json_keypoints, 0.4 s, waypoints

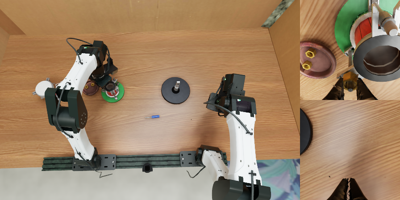R 223 -304 174, 31 -10 -95, -34 -94 -1, 0. L 367 220 98, -6 13 -99, -67 -74 -6, 16. Camera 4 -19 907, 32 0 -95, -3 -100 -1
{"right": {"points": [185.9, -291.6, 287.2, 226.1, -294.7, 173.8, 219.4, -313.6, 173.6]}, "left": {"points": [374.1, 203.5, 216.6, 355.2, 206.3, 96.8, 379.1, 232.8, 98.9]}}

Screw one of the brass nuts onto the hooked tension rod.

{"right": {"points": [185.8, -291.3, 287.2, 226.0, -294.6, 173.8, 219.2, -313.4, 173.7]}, "left": {"points": [371.0, 203.0, 215.0, 355.1, 219.3, 96.8, 374.9, 217.2, 95.5]}}
